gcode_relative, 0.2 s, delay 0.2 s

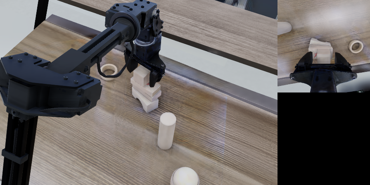R 420 18 81, 2 1 -100, 23 97 1, 52. Camera 17 -181 588, 55 28 -79, 46 -89 0

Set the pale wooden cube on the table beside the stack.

G4 P0
